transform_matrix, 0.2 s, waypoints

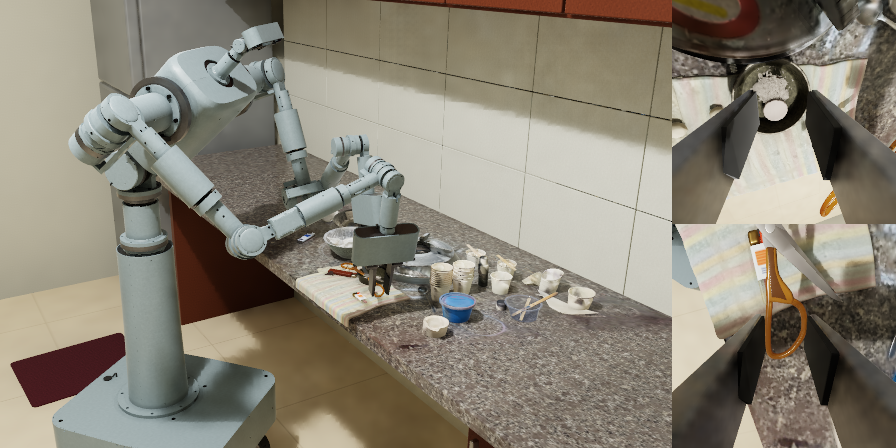R 533 -80 69, -15 19 -97, 81 58 -1, 31. L 468 93 76, 17 -16 -97, 68 -69 23, 38. Camera 1001 -1677 845, -32 88 -34, 94 34 0
right matrix: -0.564 0.812 -0.148 0.533 0.789 0.584 0.193 -0.080 0.244 -0.008 -0.970 0.069; gripper: 0.031
left matrix: 0.712 0.682 0.168 0.468 0.702 -0.695 -0.155 0.093 0.011 0.229 -0.973 0.076; gripper: 0.038

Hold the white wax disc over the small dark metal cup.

right matrix: -0.558 0.817 -0.145 0.539 0.792 0.577 0.200 -0.091 0.247 -0.003 -0.969 0.067; gripper: 0.020
left matrix: 0.617 0.778 0.121 0.465 0.785 -0.619 -0.025 0.085 0.055 0.111 -0.992 0.064; gripper: 0.036
